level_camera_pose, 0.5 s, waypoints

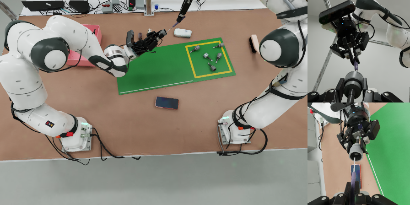R 133 581 628, -37 80 -47, 14 55 82, 10. L 46 652 600, 82 -54 17, 4 -25 -97, 32. Camera 1018, 1 95 31, 100 -1 0
R533645407463580453514555582010 L511663400582446517504475403032

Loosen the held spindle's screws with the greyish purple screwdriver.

R532645406459578452514557581000 L511663400582446517504475403000
